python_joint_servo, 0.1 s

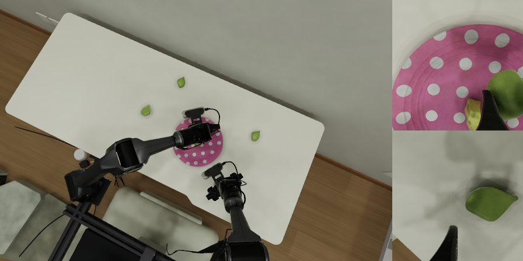R joints 30 107 -45 -1 32 -29, 239 -172 65, -1 -1 -100, 86 -51 0, 81. L joints -40 139 -111 17 63 -90, 405 23 77, 19 13 -97, 64 -76 3, 34. Camera 234 -54 1097, 16 8 -98, 46 -89 0
right.servo_j([0.521, 1.874, -0.784, -0.023, 0.554, -0.499])
right.gripper.move(0.081)
left.servo_j([-0.699, 2.424, -1.935, 0.305, 1.094, -1.563])
left.gripper.move(0.034)

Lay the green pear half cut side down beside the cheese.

right.servo_j([0.556, 2.006, -0.817, -0.031, 0.457, -0.517])
right.gripper.move(0.082)
left.servo_j([-0.665, 2.515, -1.987, 0.311, 1.061, -1.541])
left.gripper.move(0.027)
